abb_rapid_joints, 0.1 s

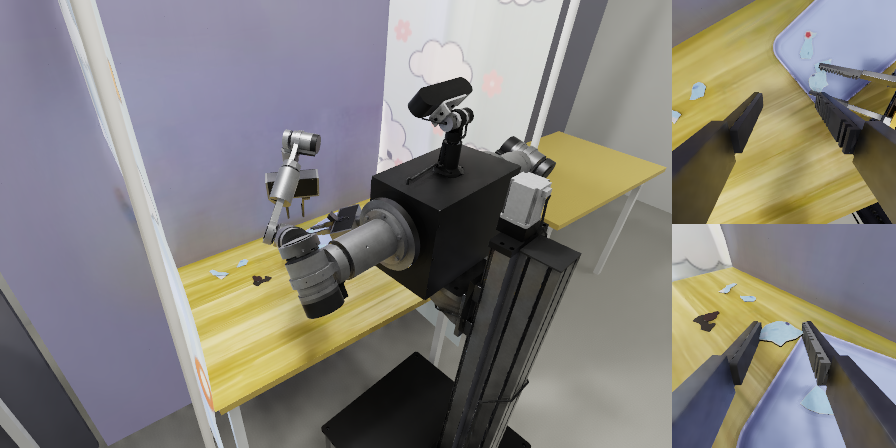R joints 105 -110 -94 -83 25 45 -48, 501 1 109, 73 56 -39, 61 -79 1, 33. L joints -144 -112 131 -73 -22 110 -22, 510 60 203, 19 -16 -97, -55 -84 3, 43. Camera -445 691 940, 63 -53 -56, -65 -76 0
T_ROB_R: MoveAbsJ [104.8,-109.6,-93.7,-82.9,25.4,44.7,-48.2], vmax, fine, tool0;
T_ROB_R: g_MoveTo 33.3;
T_ROB_L: MoveAbsJ [-144.3,-112.1,131.5,-72.8,-21.8,110.2,-22.4], vmax, fine, tool0;
T_ROB_L: g_MoveTo 42.7;

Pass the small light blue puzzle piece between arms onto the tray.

T_ROB_R: MoveAbsJ [93.9,-110.7,-92.3,-84.9,18.3,35.7,-44.4], vmax, fine, tool0;
T_ROB_R: g_MoveTo 22.6;
T_ROB_L: g_MoveTo 42.5;
